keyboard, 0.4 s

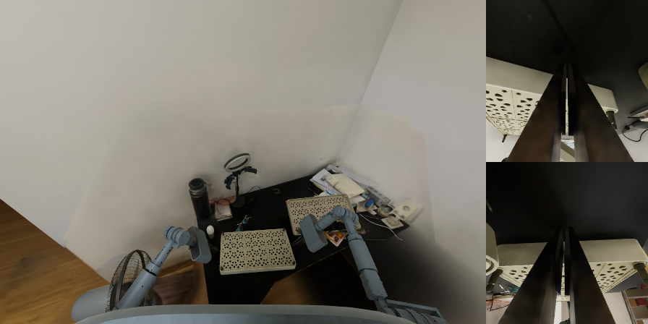R 272 847 433, -47 88 -3, 2 -2 -100, 2. L -152 843 404, 43 88 20, -43 1 90, 1. Base. Camera 875, 0 57 82, 100 1 0

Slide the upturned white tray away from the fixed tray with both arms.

R> a11 f3 s5 e1 l1 x1 L> d5 f7 s6 k1 j1
